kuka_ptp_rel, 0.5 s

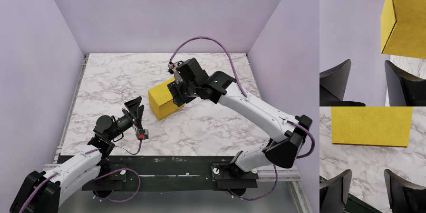R joints 46 87 86 -51 8 8, 274 -46 234, 51 33 -80, 57 -82 2, 59. L joints -28 48 7 42 25 81, 258 124 207, 60 -80 1, -11 -10 -99, 59. Camera -107 49 848, 48 -1 -88, -1 -100 0

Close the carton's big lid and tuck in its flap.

R: PTP_REL {A1 -0.08, A2 0.21, A3 0.23, A4 -0.19, A5 -0.17, A6 -0.51}
R: GRIP(60.1)
L: PTP_REL {A1 -0.34, A2 -0.01, A3 0.03, A4 0.02, A5 -0.28, A6 0.01}
L: GRIP(59.5)
